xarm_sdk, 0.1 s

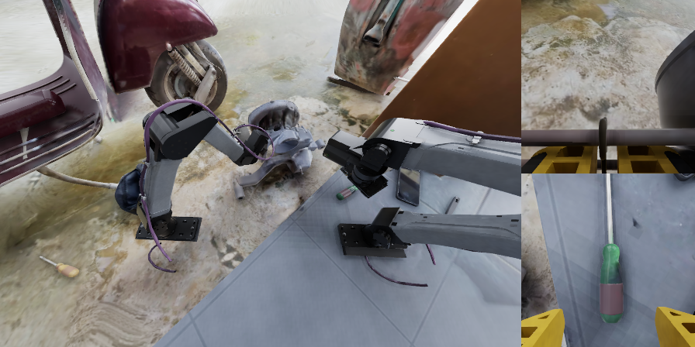R 150 -291 296, 26 -41 -87, -85 -53 0, 55. L 415 104 160, 85 20 -49, 34 -91 21, 8. Camera -83 2 736, 49 4 -87, 4 -100 -2
right.set_servo_cartesian([150.0, -291.2, 296.3, 179.9, -29.1, -57.8])
right.set_gripper_position(503)
left.set_servo_cartesian([415.1, 104.1, 159.9, 156.5, -57.7, 40.7])
left.set_gripper_position(74)

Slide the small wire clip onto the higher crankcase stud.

right.set_servo_cartesian([151.9, -288.3, 299.3, 181.0, -28.8, -58.2])
right.set_gripper_position(507)
left.set_servo_cartesian([415.1, 104.5, 159.4, 156.7, -57.8, 40.6])
left.set_gripper_position(219)
